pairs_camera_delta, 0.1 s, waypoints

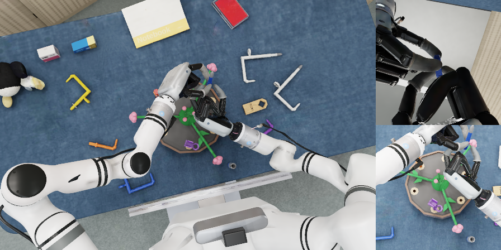R 59 -106 778, -6 -99 16, -99 4 -10, 26, tips -21 100 117, -37 123 138, -30 83 79, -44 83 63, -60 81 54. L 62 -114 762, 100 -4 9, -6 -95 29, 9, tips 14 101 113, 42 113 137, 32 81 77, 43 81 61, 56 86 48. Camera 1008, 0 -10 -99

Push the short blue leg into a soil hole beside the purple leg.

R: position x=-1 y=-3 z=+0 rotation rx=-0.8 ry=+0.5 rz=-0.3 grip=-3 thumb thumb_x=+0 thumb_y=+0 thumb_z=+1 index index_x=+0 index_y=+0 index_z=+0 | L: position x=+1 y=+0 z=+0 rotation rx=-0.1 ry=-0.2 rz=-0.1 grip=-9 thumb thumb_x=+0 thumb_y=+0 thumb_z=+1 index index_x=+0 index_y=+0 index_z=+0
